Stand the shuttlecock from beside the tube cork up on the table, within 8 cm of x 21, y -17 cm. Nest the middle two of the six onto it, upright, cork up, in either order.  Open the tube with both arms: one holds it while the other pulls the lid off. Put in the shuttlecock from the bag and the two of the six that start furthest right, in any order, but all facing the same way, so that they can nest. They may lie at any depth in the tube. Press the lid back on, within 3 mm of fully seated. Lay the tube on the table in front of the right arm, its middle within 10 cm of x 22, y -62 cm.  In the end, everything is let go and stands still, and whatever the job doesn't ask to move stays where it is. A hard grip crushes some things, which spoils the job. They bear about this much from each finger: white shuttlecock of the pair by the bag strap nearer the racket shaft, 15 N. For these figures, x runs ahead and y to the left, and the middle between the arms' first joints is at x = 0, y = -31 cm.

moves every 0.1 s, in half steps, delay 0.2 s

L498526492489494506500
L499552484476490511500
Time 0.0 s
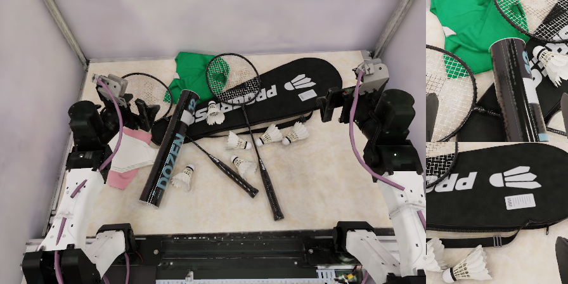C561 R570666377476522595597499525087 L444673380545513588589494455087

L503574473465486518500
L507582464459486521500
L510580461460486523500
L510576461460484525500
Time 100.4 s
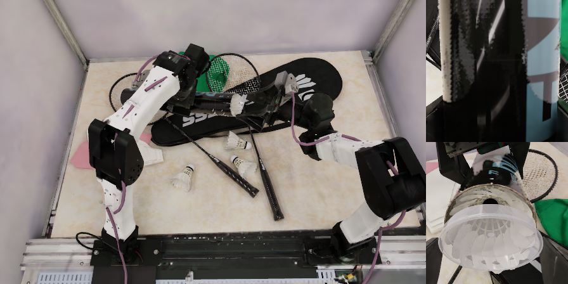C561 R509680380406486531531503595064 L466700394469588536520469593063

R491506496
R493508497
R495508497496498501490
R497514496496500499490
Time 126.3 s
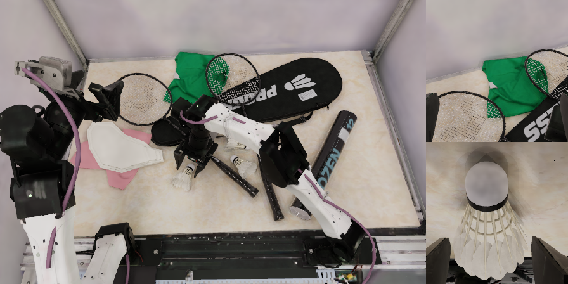C561 R469731351478596482588512454054 L435622357527492596596502473086

R491526494
R491520496
R491520494
R490522492
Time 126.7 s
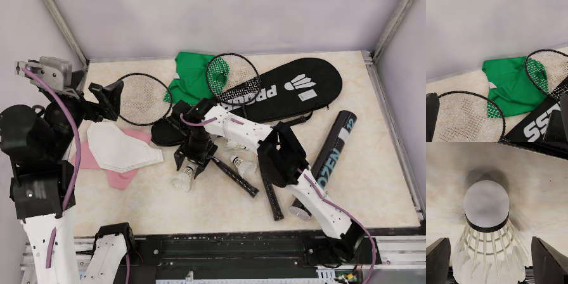C561 R468734352477596483588513454054 L435622357527492596596502473086

R490526490
R490524490
R490518490
R491512488
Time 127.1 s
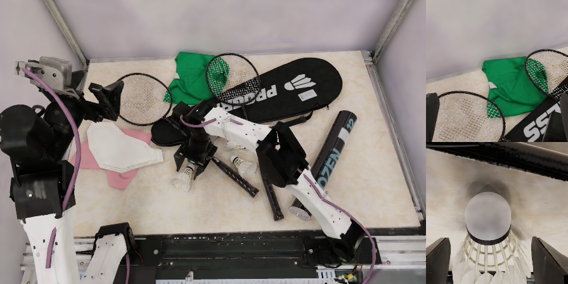C561 R468736352476596483588514454054 L435622357527492596596502473086

R491508488
R493508487
R493506487
R494506489
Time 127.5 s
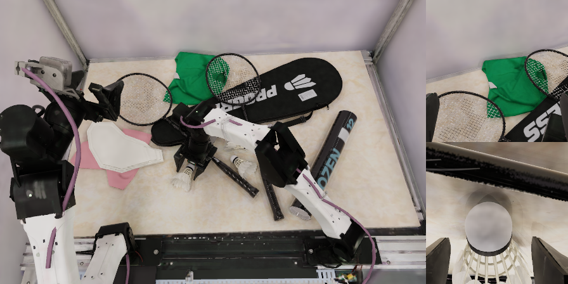C561 R468737352476596483588514454054 L435622357527492596596502473086

R496506491
R497504495
hold
hold
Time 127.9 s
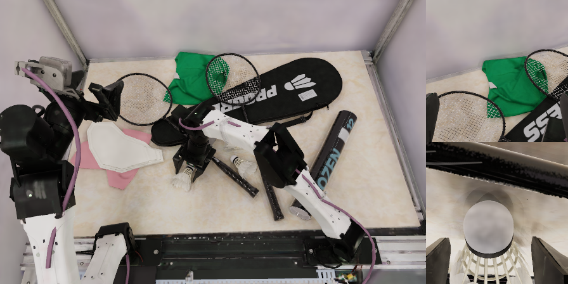C561 R467738350476595482588513455054 L435622357527492596596502473086

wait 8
R500498502500500500495
R500498502500500500495
R500498502500500500491
R500498502500500500491
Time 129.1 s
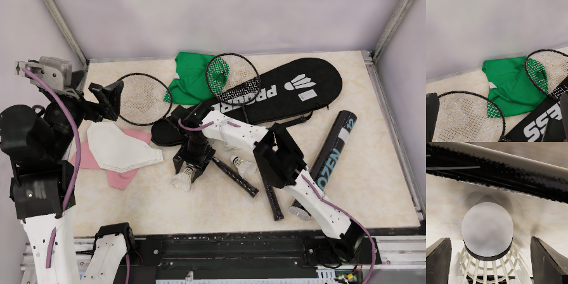C561 R467738350476595482588513455049 L435622357527492596596502473086

R502500500498500498491
R504502499498500498491
R504502499498500498491
R504502499500500498491
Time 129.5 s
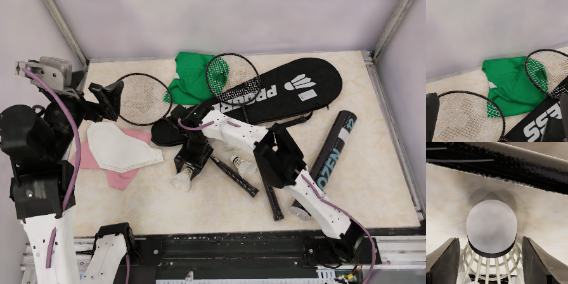C561 R466738351476595482588514455039 L435622357527492596596502473086

R504502499500500498491
R504502499500500498495
R504502499500500498495
R512484498497500496495
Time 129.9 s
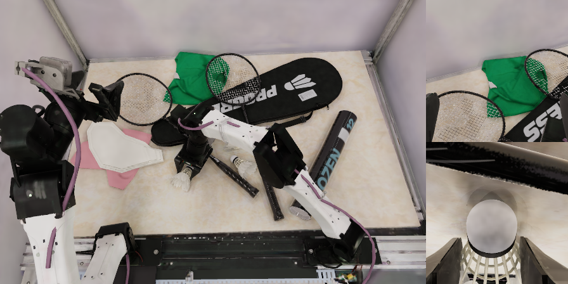C561 R466738350476595482588513455037 L435622357527492596596502473086

R519466494495500495506
R520446500501498494500
R514430507509498496500
R504430520526496497500
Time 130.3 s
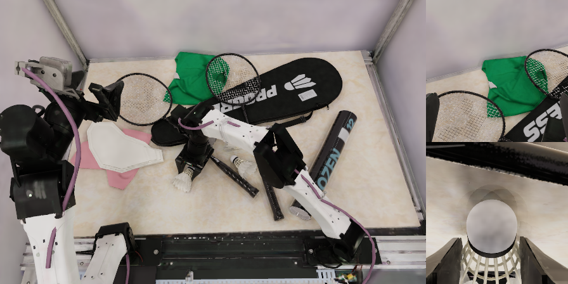C561 R468736349479596479589510455037 L435622357527492596596502473086

R498440529540496498500
R494448538554494497500
R481444539566492501500
R474440532572488501500
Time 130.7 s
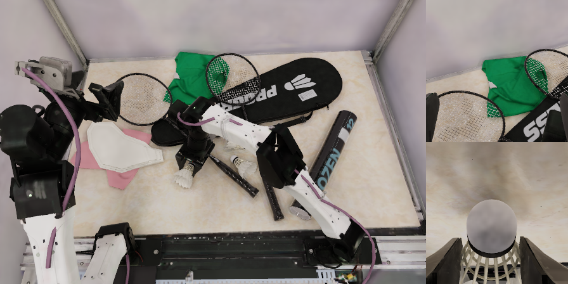C561 R469732352483598487590510457037 L435622357527492596596502473086

R474440530574488503500
R476444534576490501500
R479446537576490501500
R478444541576492503500
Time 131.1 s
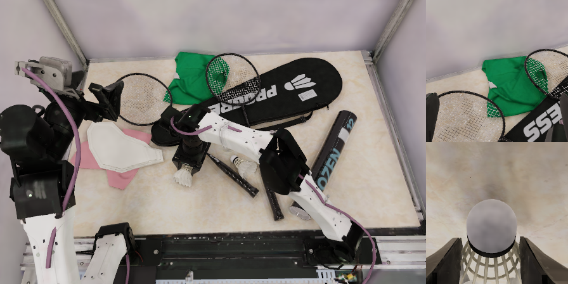C561 R468730352488599512593516467037 L435622357527492596596502473086

R476440542576492503500
R476434542577492504500
R474430542577492504500
R476428540577492504500
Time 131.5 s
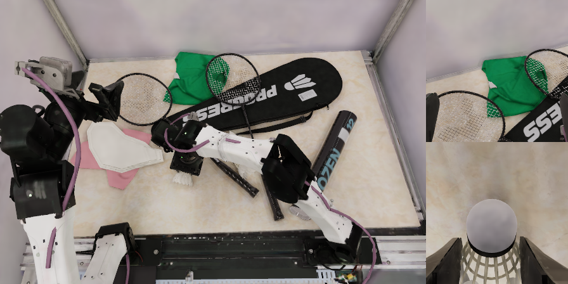C561 R467730352491593536596518479037 L435622357527492596596502473086

R474424540577494506500
R474422540577494506500
R473418538577494506500
R473414538577494508500
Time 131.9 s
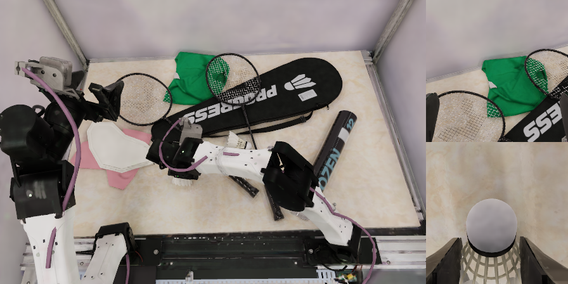C561 R466729353491580559598517492037 L435622357527492596596502473086

R475412536577496508500
R478414531575496509500
R477414527573496509500
R480414523570496510500
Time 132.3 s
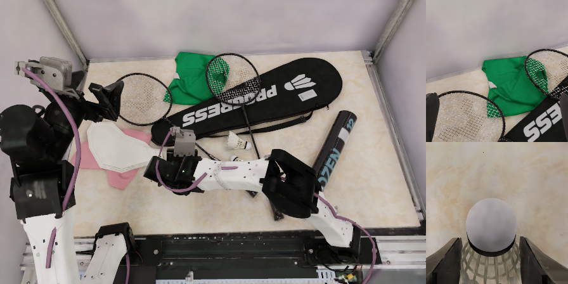C561 R464728354488562577599514505037 L435622357527492596596502473086

R481414518570496510500
R483416518568498510500
R485416515566498511500
R486420513564498511500
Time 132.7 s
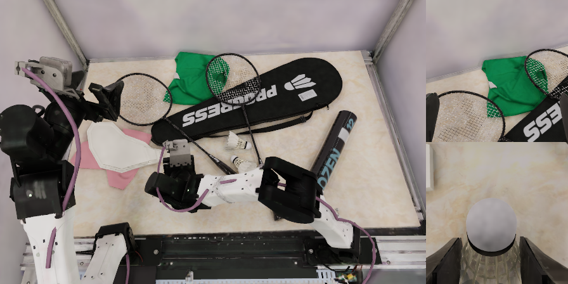C561 R462727355483541589598506517037 L435622357527492596596502473086

R488428511562498512500
R491438508555500511500
R495448505549502510500
R500450502535506511500
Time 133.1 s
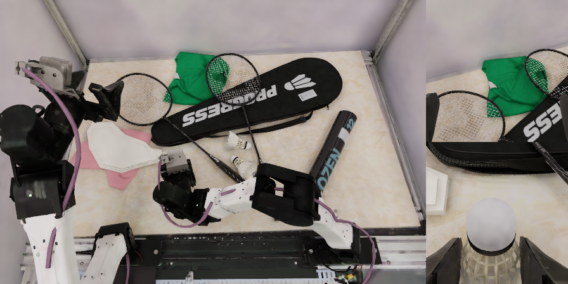C561 R460723356476518595597499524037 L435622357527492596596502473086

R504446499524506516500
R505448497514508518500
R507460496510506516500
R509470494505506513500
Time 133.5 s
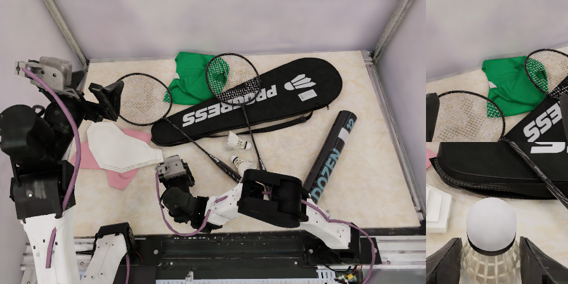C561 R459721357475506597597495525037 L435622357527492596596502473086

R509476492505506513500
R507480492502504512500
R503480495502504510500
R502484500502502508500
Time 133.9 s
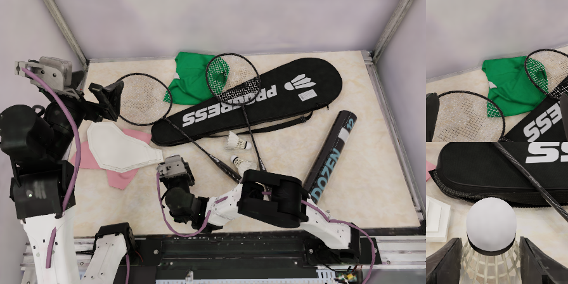C561 R460719357477503597597497523037 L435622357527492596596502473086

R500488502
R498490502
R498494502
R498496500
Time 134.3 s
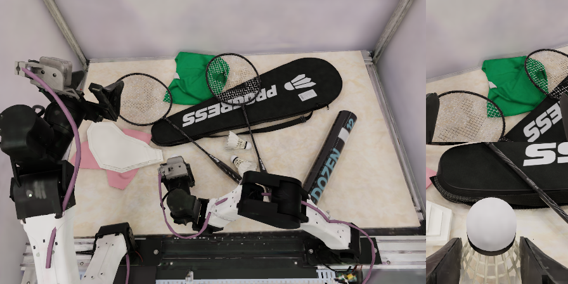C561 R460718356478502598598500522037 L435622357527492596596502473086

R498496500
R498496500
R498496500
R498496500
R498496500
R498496500
R498496500
R498496500
R498496500
R498504500
R498512500
R498526500
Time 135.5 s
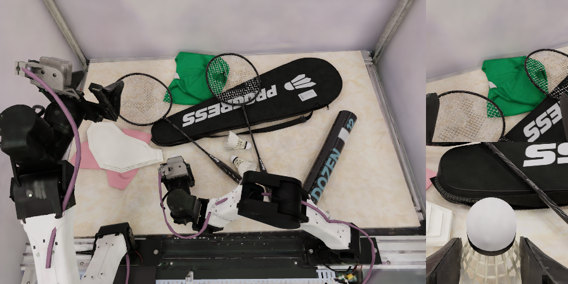C561 R460718356478502598598499522037 L435622357527492596596502473086

R500534500
R500538500
R500546500
R500554500
R502562500
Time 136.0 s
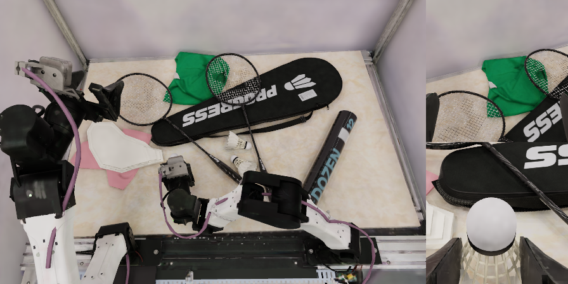C561 R460717357478501598598502522037 L435622357527492596596502473086

R502562500
R502558500
R502554502
R502550502
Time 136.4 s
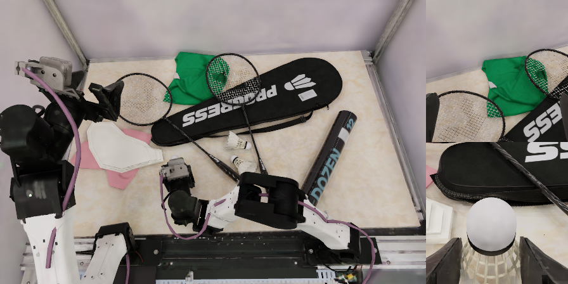C561 R460720356478501598598501522037 L435622357527492596596502473086

R502546502
R502542502
R502540502
R502540502
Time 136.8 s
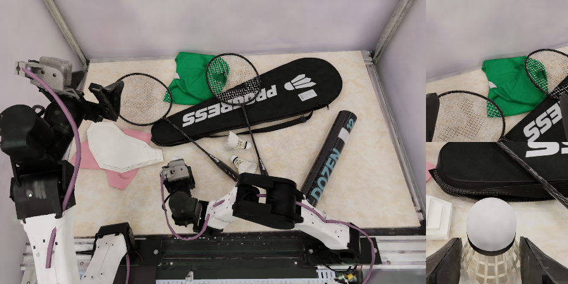C561 R460721356478501598598502522037 L435622357527492596596502473086

R502538502
R500522502
R498504502
R496492503
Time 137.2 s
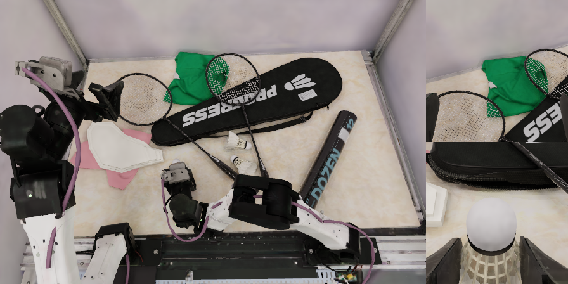C561 R461727356478502598598498522037 L435622357527492596596502473086

R496492503
R496492501
R496494501
R496494501
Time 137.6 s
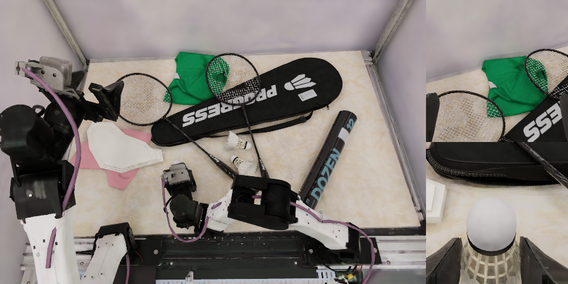C561 R460727356478502598598499522037 L435622357527492596596502473086

R498496500
hold
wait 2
R500498500500500500532
R500498500500500500532
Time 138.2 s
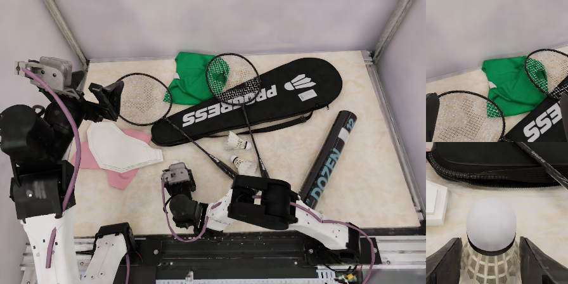C561 R460727356478502598598500522037 L435622357527492596596502473086

R500498500500500500525
hold
hold
hold
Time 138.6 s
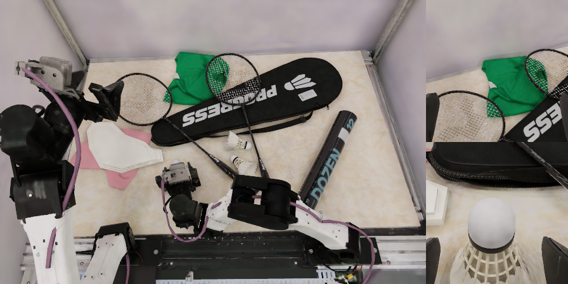C561 R460727356478502598598500522069 L435622357527492596596502473086

hold
R504492491
R508484480500502498500
R513472467
R520458451
R524440438499502496500
R527428431
R531430444494494491500
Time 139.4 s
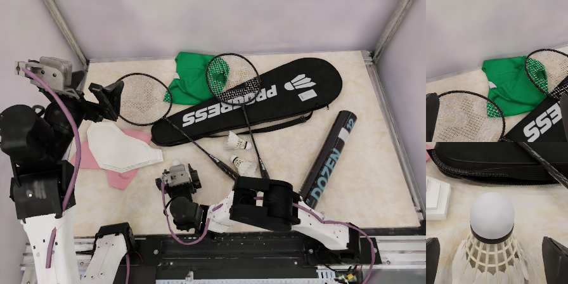C561 R461724351477502597597499523069 L435622357527492596596502473086

R537440460489484486500
R546460484485470479500
R544474503481458479500
R549494518479450476500
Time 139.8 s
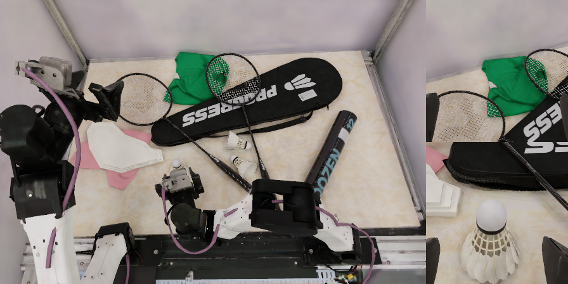C561 R464711345471505595595498530069 L435622357527492596596502473086

R553506530476448474500
R558514531476444474495
R556518523477440476495
R555528517477438476491
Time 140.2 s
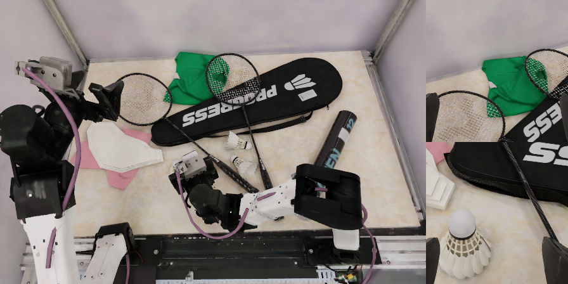C561 R473707351452517586586493550068 L435622357527492596596502473086

R556532515476436474495
R557534517476436474500
R559534516476434474500
R539530500481446479500
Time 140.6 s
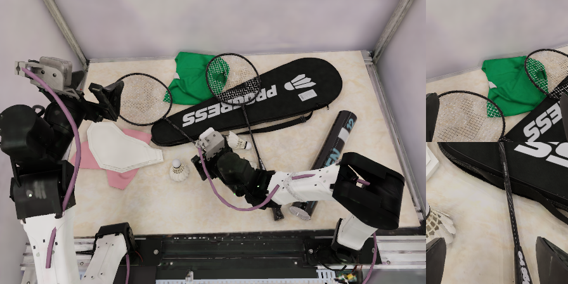C561 R484707359436530570572493569060 L435622357527492596596502473086

R538532498483448479500
R537526502484448481500
R527512503487456488500
R536504525490462490500
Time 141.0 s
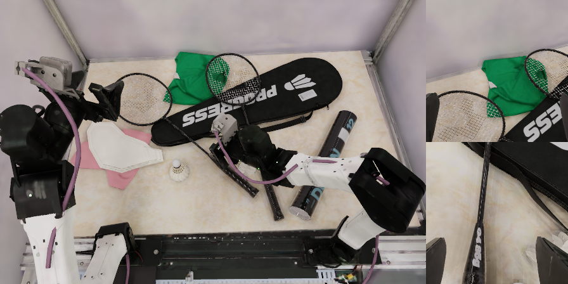C561 R493713363426545551555495583060 L435622357527492596596502473086

R535512523490460490500
R526516515492462489500
R528532517490466490500
R524544509487468488500
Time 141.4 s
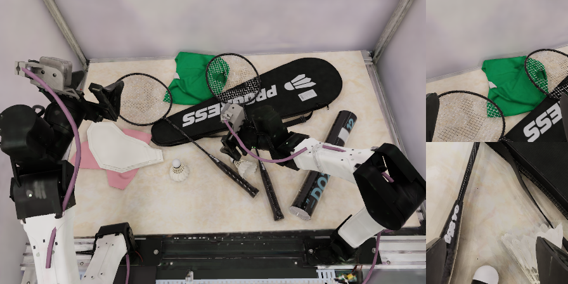C561 R500711371422549540544496590060 L435622357527492596596502473086

R520544506487470488500
R515536505490472490500
R512524500492478493500
R509522496493480495500
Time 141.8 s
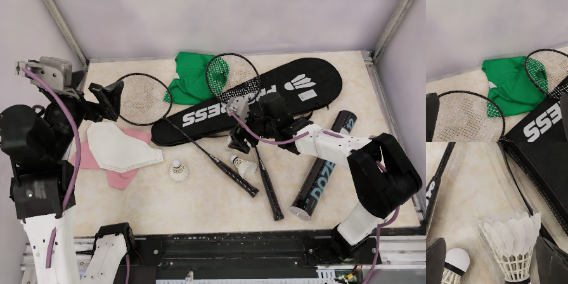C561 R505716375422555529534499594060 L435622357527492596596502473086

R507524494493482495500
R507526496493482495500
R508526498493484495500
R508526498491484498500
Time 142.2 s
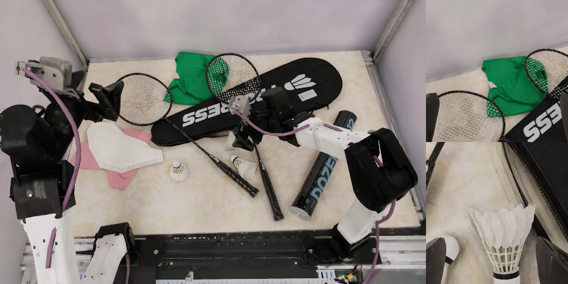C561 R507717376421557524528499596060 L435622357527492596596502473086

R508524498491486498500
R505522495493486497500
R500518492494490499500
R498514488494490499500
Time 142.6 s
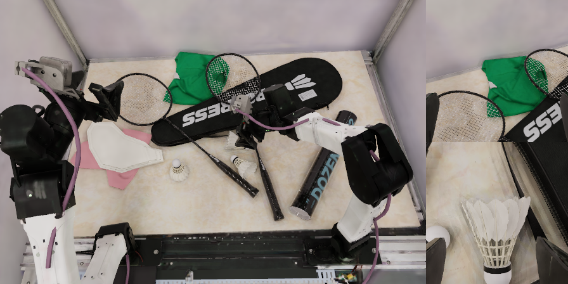C561 R509720378421559520524500597060 L435622357527492596596502473086

R496512491494492501500
R496512493494494501500
R496512493494496501500
R496510493
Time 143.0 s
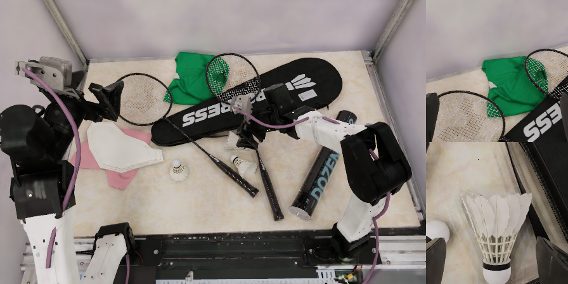C561 R509720377421559517522501598060 L435622357527492596596502473086

R497504495
hold
hold
hold
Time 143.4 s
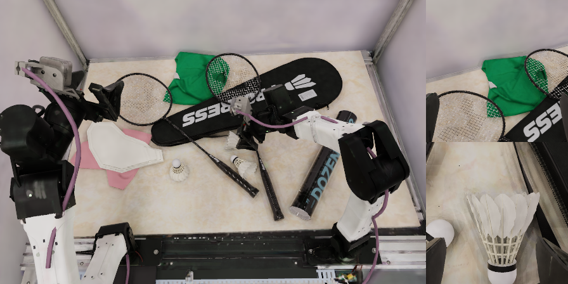C561 R508721376421559515521503598060 L435622357527492596596502473086

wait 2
R498510509504502501500
R495520517509504504500
R494538520511504504500
R495552515509506504500
R498548509504506501500
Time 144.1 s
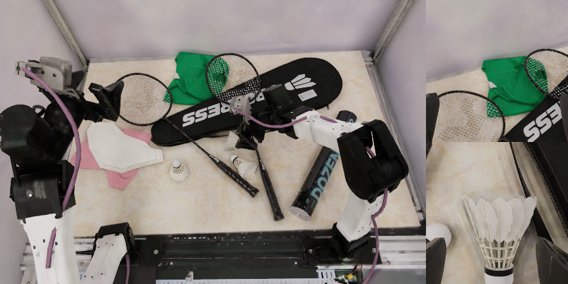C561 R507722378420557517521501598060 L435622357527492596596502473086

R499544506504506501500
R497532507504506501500
R499532504502506500500
R502534502
